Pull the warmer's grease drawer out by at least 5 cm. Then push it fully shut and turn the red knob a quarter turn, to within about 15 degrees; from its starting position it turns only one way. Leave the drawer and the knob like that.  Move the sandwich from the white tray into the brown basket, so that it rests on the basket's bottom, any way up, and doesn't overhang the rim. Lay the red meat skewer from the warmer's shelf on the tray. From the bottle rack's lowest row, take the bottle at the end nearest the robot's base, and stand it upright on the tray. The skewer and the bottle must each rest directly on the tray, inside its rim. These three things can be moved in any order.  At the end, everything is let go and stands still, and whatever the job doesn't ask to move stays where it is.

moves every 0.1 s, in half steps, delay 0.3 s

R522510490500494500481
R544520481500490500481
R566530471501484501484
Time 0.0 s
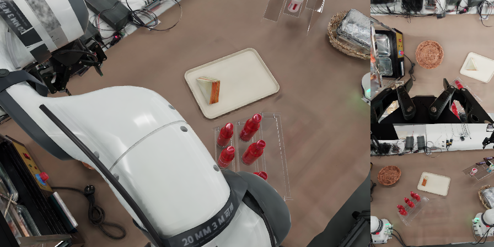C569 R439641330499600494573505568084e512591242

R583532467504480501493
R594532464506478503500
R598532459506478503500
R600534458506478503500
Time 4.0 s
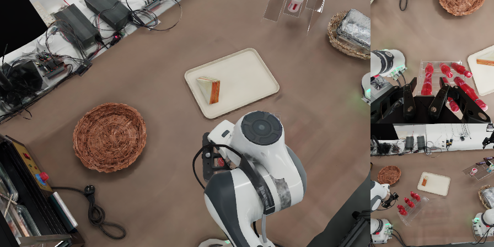C569 R538690287501600499501501600065e569617171

R525514490
R522512490
R518508492
R515504495e508522485
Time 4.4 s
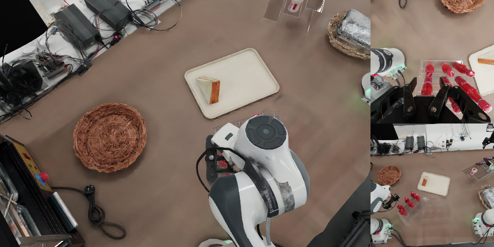C569 R540693286501600499501501600065e570619170

R513502498e508520488
R513502498
R511502497
R507502495
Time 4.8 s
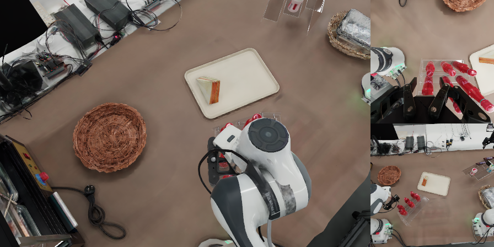C569 R541694285501600499501501600065e570620169

R504500496
hold
hold
hold
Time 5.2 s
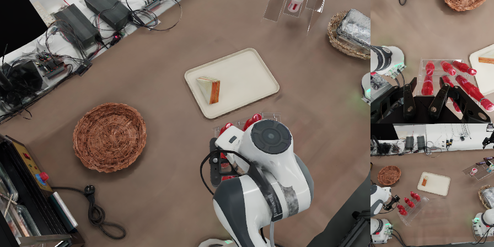C569 R542694285500600500500500600065e570621168

hold
hold
hold
R501526501500500500492
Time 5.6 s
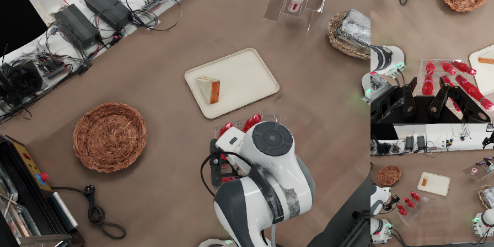C569 R542694285500600500500500600065e571623167

R500552503500500500492
R499568504500500500494
R495570509
R495562512
R496546513e499482516
R498540511e501482517
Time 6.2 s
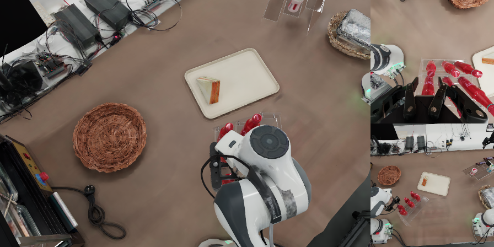C569 R542700284501600499499501600057e571623168

R496534513
R494530513
R494526513501506501500
R494526513501506501500
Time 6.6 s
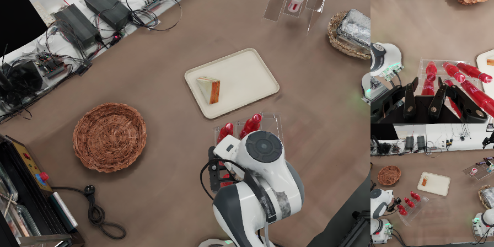C569 R543707284501600499497501600057e571622169

R495526514503506500500e507486519
R495526514503506500500e510488519
R494520513503506500500
R489512512503506500500
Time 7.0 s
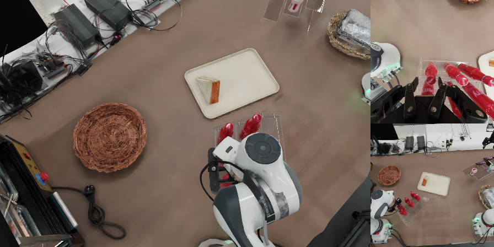C569 R542710284500600499497501600057e572621169

R491506513503506500500
R491504513503506500500
R491504513503506500500
R491504513503506500500
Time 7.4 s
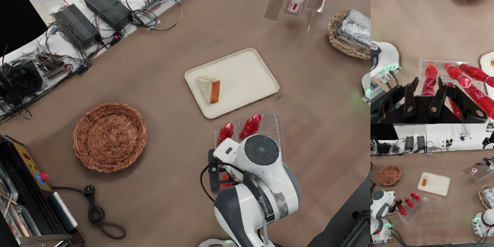C569 R543712284500600499497501600057e573621170

R493504510
R496504507
R499502504
hold
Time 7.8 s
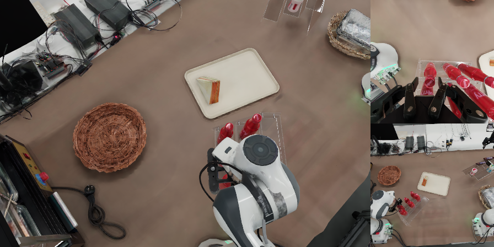C569 R542712285500600500498500600057e573621171

hold
hold
R501496501
R501496501
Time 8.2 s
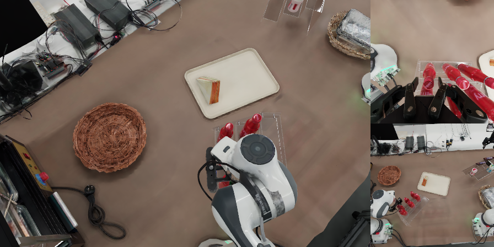C569 R541713285501600500499500600057e573619172

R501496501
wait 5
R500500500499500501460
R501500501499500501460
R501500501499500501460
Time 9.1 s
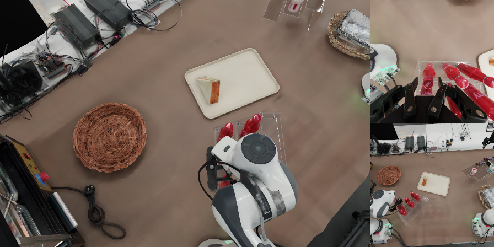C569 R542713286501600500500500600057e573619172

R501500501500500500460
R500502500500500500463
R500502500500500500471
R500502500500500500471
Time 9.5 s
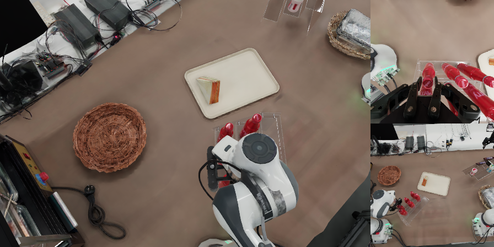C569 R542713286500600500500500600033e573619172

R500466500500498500471
R500432500
R490390505
R479360508
R459376519
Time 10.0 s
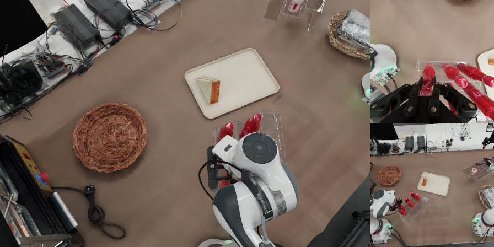C569 R542712286501600500500500600028e573620172

R441402527
R427434534
R423452538494502500490
R426462549493504499490e494422599
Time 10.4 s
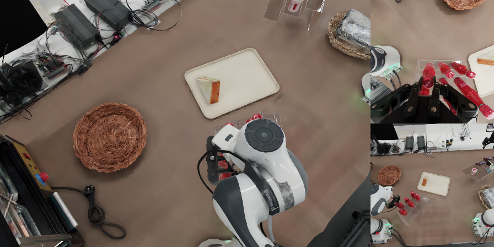C569 R540696290500600502499498600028e575620174

R433464563494504497490e480414606
R440466578496504499490
R451466588496504499490
R465470595496504499490
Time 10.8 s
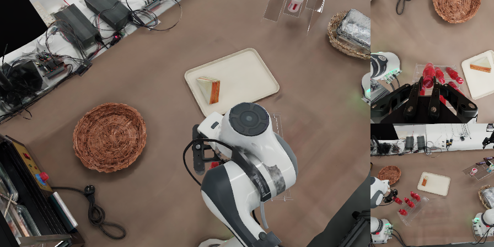C569 R529690295499600502498498600028e578615183

R474472601496506499490
R480474603496504499490
R480474603
R484474604
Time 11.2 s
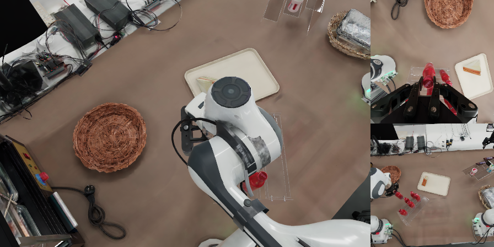C569 R523685308500600502498498600028e574604199

R487474604
R494476605
R497478605
R504482606
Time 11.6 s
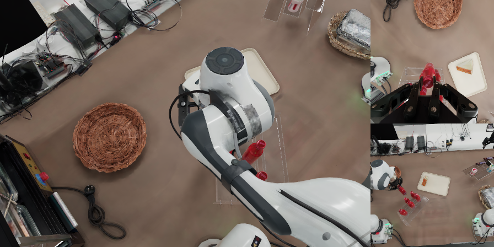C569 R522683322501600501500499600028e567597211

R508486604
R517490604
R521494602
R529498599
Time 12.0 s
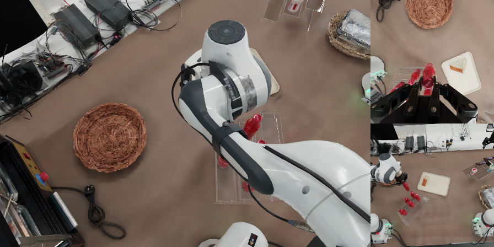C569 R524681335501600501501499600028e560593221

R533500597
R539502594
R543504593
R547506594
